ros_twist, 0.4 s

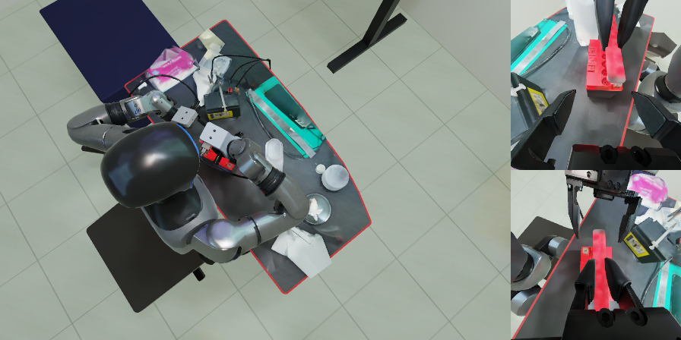R 141 95 136, -26 64 -73, 90 43 6, 13. L 123 152 103, 26 -74 -62, -92 -39 8, 81. Camera 70 -182 905, 15 19 -97, 78 -62 0

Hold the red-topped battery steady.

right_twist: {linear: {x: -0.001, y: 0.001, z: -0.016}, angular: {x: -0.08, y: 0.10, z: -0.07}}
right_gripper: {position: 0.000}
left_twist: {linear: {x: 0.003, y: -0.006, z: -0.015}, angular: {x: 0.10, y: -0.11, z: 0.00}}
left_gripper: {position: 0.082}
